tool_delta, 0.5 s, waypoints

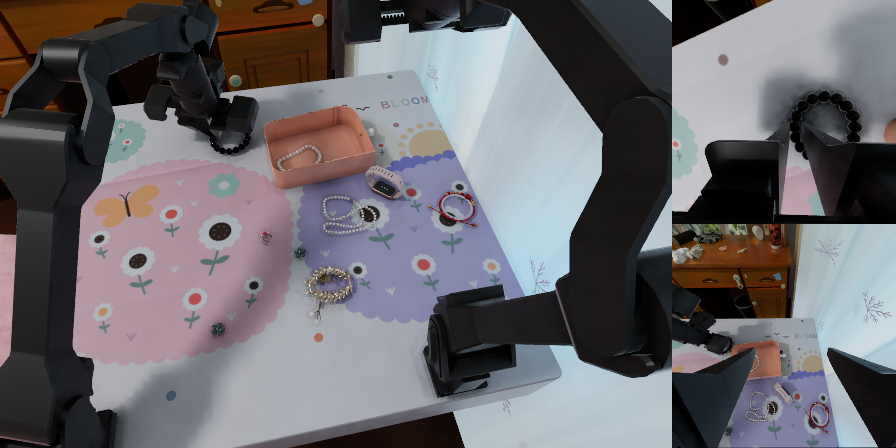R 86 282 496, -14 66 74, 98 1 19, 83. L -233 545 576, -2 98 21, 99 5 -15, 11. Camera 563, 0 83 56, 100 0 0

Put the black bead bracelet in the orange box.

R500500500 L515603381494521520489
